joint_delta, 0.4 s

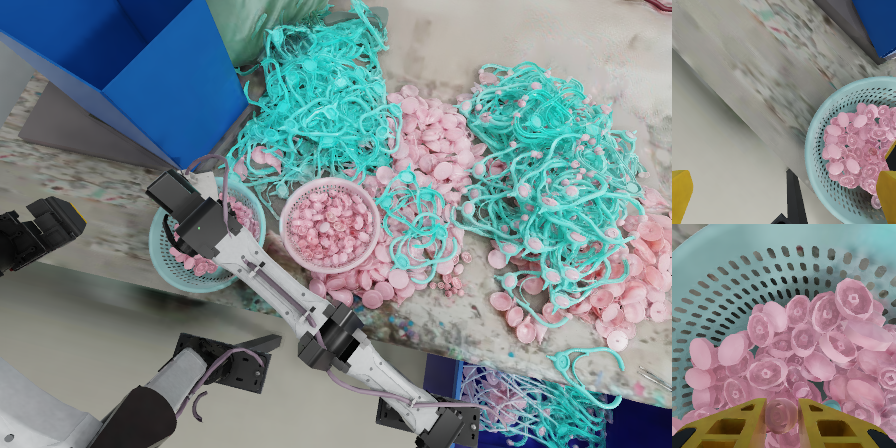R joints 62 158 166 -70 0 33, 286 314 103, 22 43 -88, 52 -81 -26, 14. L joints 58 76 98 -85 6 10, 160 450 310, 33 32 -89, 72 -69 1, 94. Camera 151 3 752, 27 6 -96, 22 -98 0

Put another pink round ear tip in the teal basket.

R505516500504498495493
